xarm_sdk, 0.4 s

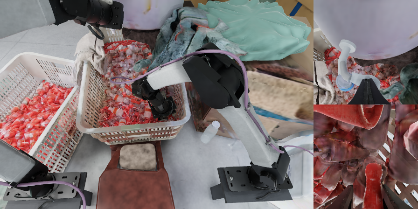R 281 -80 291, 2 -42 -91, 25 -88 41, 31. L 446 114 646, 81 -24 -53, -29 -96 -2, 0. Camera -77 13 912, 56 -5 -82, -4 -100 3
right.set_servo_cartesian([281.1, -80.5, 291.2, 155.5, 4.7, 13.5])
right.set_gripper_position(293)
left.set_servo_cartesian([445.8, 113.7, 645.9, -178.0, -57.8, -18.6])
left.set_gripper_position(0)

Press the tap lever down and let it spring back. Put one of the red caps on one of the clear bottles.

right.set_servo_cartesian([285.0, -82.8, 290.7, 155.2, 3.7, 13.4])
right.set_gripper_position(0)
left.set_servo_cartesian([429.7, 119.7, 618.9, -177.5, -52.5, -19.5])
